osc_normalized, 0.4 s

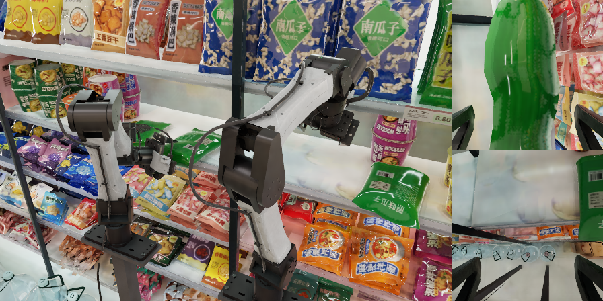R 276 -231 230, 61 15 -78, 0 -98 -20, 91. L 327 261 24, 88 -31 -35, -34 8 -94, 97. Camera -536 -372 605, 79 39 -47, 44 -90 0

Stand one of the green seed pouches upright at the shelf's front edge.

[0.000, 0.000, 0.000, 0.000, 0.000, 0.000, -0.83, 0.064, -0.012, -0.035, -0.022, -0.055, 0.001, -1.00]
